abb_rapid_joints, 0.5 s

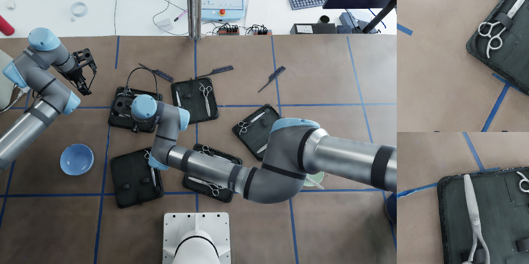R joints 25 -8 27 -48 99 6, 517 245 57, 21 28 -94, 93 -35 10, 56. L joints -62 -119 -75 -103 -129 25, 654 467 111, 0 0 -100, -90 -43 0, 72. Camera 149 1 1041, 29 -1 -96, -3 -100 1
T_ROB_R: MoveAbsJ [24.9,-8.0,27.3,-47.6,98.6,6.1], vmax, fine, tool0;
T_ROB_R: g_MoveTo 56.5;
T_ROB_L: MoveAbsJ [-62.0,-118.8,-74.8,-103.2,-128.5,25.3], vmax, fine, tool0;
T_ROB_L: g_MoveTo 71.5;

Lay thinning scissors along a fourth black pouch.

T_ROB_R: MoveAbsJ [24.8,-7.4,26.1,-46.9,98.7,6.3], vmax, fine, tool0;
T_ROB_R: g_MoveTo 46.3;
T_ROB_L: g_MoveTo 71.9;
